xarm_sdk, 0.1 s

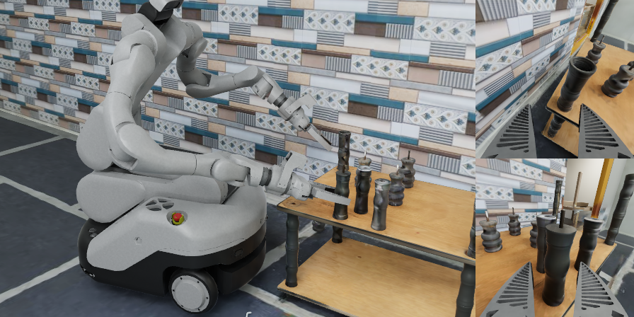R 619 -61 431, 84 44 -31, 48 -87 9, 86. L 485 384 440, 76 6 -65, 21 -97 15, 88. Base. Camera 871 -1616 1118, -33 88 -34, 93 36 0
right.set_servo_cartesian([618.9, -61.1, 431.5, 163.6, -71.5, 44.7])
right.set_gripper_position(610)
left.set_servo_cartesian([484.9, 384.5, 440.2, 167.0, -48.1, 22.0])
left.set_gripper_position(625)
base.move(0.0, 0.0, 0.0)

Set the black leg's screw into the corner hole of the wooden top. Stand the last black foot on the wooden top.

right.set_servo_cartesian([619.6, -61.8, 429.7, 163.1, -72.9, 45.4])
right.set_gripper_position(614)
left.set_servo_cartesian([479.4, 389.5, 424.0, 167.6, -47.3, 22.5])
left.set_gripper_position(639)
